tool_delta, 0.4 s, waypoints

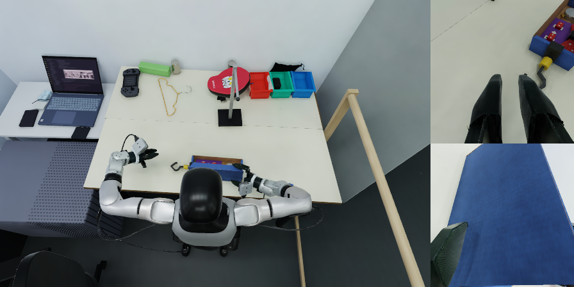R 87 973 403, -85 24 48, 5 -85 52, 81. L -262 943 489, 72 51 47, 56 -2 -83, 14. Camera 1072, 1 87 49, 100 -1 0

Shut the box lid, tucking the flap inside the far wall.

R499519499502500500459 L500500500500500500501
